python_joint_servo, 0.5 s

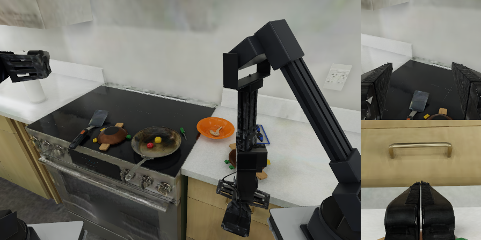R joints 39 42 56 -129 32 16, 243 -217 -1, 39 -20 -90, 46 89 0, 0. L joints 1 -55 66 3 -15 0, 302 309 463, 100 4 3, 4 -100 -1, 66. Camera -186 16 596, 84 -6 -54, -8 -100 0
right.servo_j([0.672, 0.741, 0.978, -2.258, 0.565, 0.279])
right.gripper.move(0.000)
left.servo_j([0.020, -0.956, 1.159, 0.044, -0.267, -0.004])
left.gripper.move(0.066)

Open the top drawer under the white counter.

right.servo_j([0.563, 0.882, 0.875, -2.385, 0.603, 0.303])
